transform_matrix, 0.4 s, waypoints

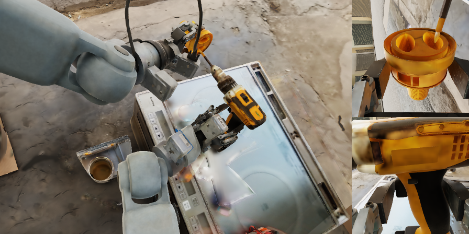R 514 -326 337, 77 -63 -10, -64 -77 2, 57. L 646 -160 397, 82 -45 -36, -35 11 -93, 62. Camera 213 -130 863, 41 -8 -91, 27 -94 20
right matrix: 0.089 -0.636 0.767 0.514 -0.051 -0.772 -0.634 -0.326 0.995 0.017 -0.101 0.337; gripper: 0.057
left matrix: -0.453 -0.348 0.821 0.646 -0.889 0.106 -0.446 -0.160 0.068 -0.931 -0.357 0.397; gripper: 0.062

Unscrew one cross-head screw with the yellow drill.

right matrix: 0.088 -0.635 0.767 0.514 -0.050 -0.772 -0.633 -0.326 0.995 0.018 -0.100 0.337; gripper: 0.056
left matrix: -0.448 -0.325 0.833 0.650 -0.893 0.115 -0.436 -0.157 0.046 -0.939 -0.341 0.403; gripper: 0.021
